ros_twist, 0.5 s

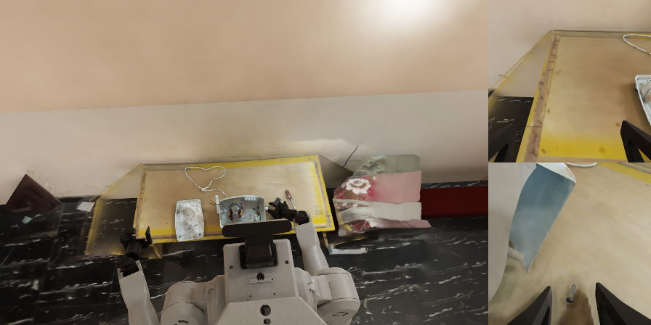R 508 -126 25, 56 71 -43, 78 -62 0, 37. L 402 528 154, 92 1 -40, 1 -100 -1, 89. Camera -85 38 1514, 51 -3 -86, -9 -100 -2

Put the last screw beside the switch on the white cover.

right_twist: {linear: {x: 0.007, y: 0.010, z: -0.021}, angular: {x: 0.00, y: 0.00, z: 0.00}}
right_gripper: {position: 0.038}
left_twist: {linear: {x: 0.000, y: 0.000, z: 0.000}, angular: {x: 0.00, y: 0.00, z: 0.00}}
left_gripper: {position: 0.089}
